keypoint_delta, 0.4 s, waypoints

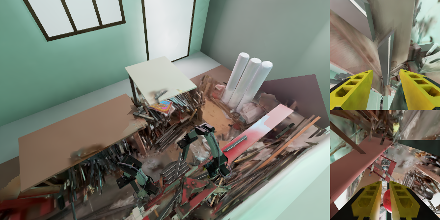R -132 1423 321, 7 100 1, -75 5 66, 15. L 342 1297 420, -30 95 -11, 38 1 -93, 53. Camera 1349, 0 76 65, 100 0 0

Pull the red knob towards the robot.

R500500500497500503503500497 L498536502500499505502500496
